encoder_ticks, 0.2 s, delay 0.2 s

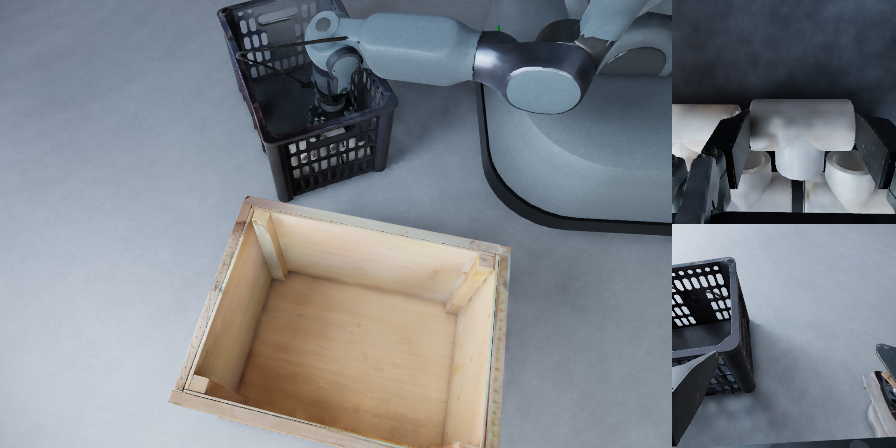R joints -126 64 69 135 33 -24 -23, 302 -332 398, 79 21 -57, 27 -96 2, 101. L joints 57 -90 -10 -73 69 41 68, 374 54 26, 5 -10 -99, -91 -41 0, 60. Camera 306 713 862, 5 -45 -89, -100 -6 -2
611,2778,2837,3590,2425,1773,1781,101,2694,1020,1933,1220,2835,2514,2821,60

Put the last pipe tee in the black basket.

611,2778,2837,3590,2425,1773,1781,101,2696,1024,1933,1218,2834,2510,2820,52
